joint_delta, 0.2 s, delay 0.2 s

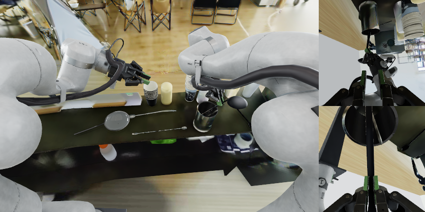R joints 14 14 1 -104 -18 90 -27, 499 -261 258, -36 -42 -84, 75 -66 1, 13. L joints 4 4 -5 -119 -65 103 -54, 542 83 356, -3 -88 -47, 100 -7 7, 26. Camera -5 -6 868, 61 4 -79, 4 -100 -2

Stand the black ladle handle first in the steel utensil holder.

R498522500474501558514487 L500500500500500500500499
